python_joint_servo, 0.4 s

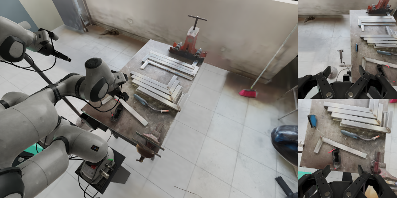R joints 7 -50 2 -167 0 128 1, 326 -162 279, 21 0 -98, 11 -99 3, 89. L joints 8 -64 5 -162 -2 127 11, 351 266 411, 50 -1 -86, 0 -100 0, 89. Camera 1 -559 971, 49 28 -83, 49 -87 0
right.servo_j([0.128, -0.881, 0.034, -2.922, -0.007, 2.242, 0.025])
right.gripper.move(0.089)
left.servo_j([0.145, -1.121, 0.080, -2.829, -0.034, 2.222, 0.200])
left.gripper.move(0.089)

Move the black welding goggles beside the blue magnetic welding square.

right.servo_j([0.199, -0.673, 0.093, -2.881, 0.048, 2.293, 0.077])
